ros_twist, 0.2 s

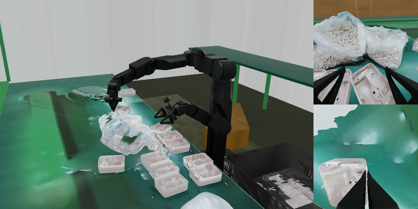R 644 -131 57, 11 12 -99, 76 -65 1, 2. L 445 227 103, 93 0 -37, -1 -100 -3, 99. Camera 998 1680 765, -33 -88 -34, -94 35 0

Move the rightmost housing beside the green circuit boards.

right_twist: {linear: {x: -0.003, y: 0.001, z: 0.000}, angular: {x: 0.00, y: 0.00, z: 0.00}}
right_gripper: {position: 0.000}
left_twist: {linear: {x: 0.000, y: 0.000, z: 0.000}, angular: {x: 0.00, y: 0.00, z: 0.00}}
left_gripper: {position: 0.099}
